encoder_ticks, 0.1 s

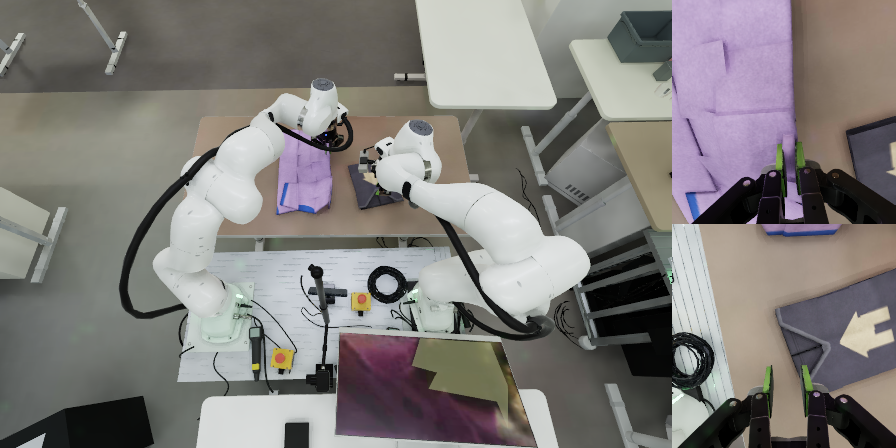R joints 15 -30 10 -150 19 125 -67, 345 -201 145, 2 20 -98, 99 -11 0, 31. L joints -42 31 7 -85 -6 117 -30, 568 -13 83, 1 -2 -100, -2 -100 2, 12. Camera -240 -25 1150, 41 -1 -91, -3 -100 0
2220,1707,2165,339,2264,3469,1289,31,1571,2401,2131,1085,1980,3378,1709,12

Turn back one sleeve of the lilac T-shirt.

2220,1707,2165,339,2264,3469,1289,31,1607,2325,2129,1003,1942,3402,1766,0
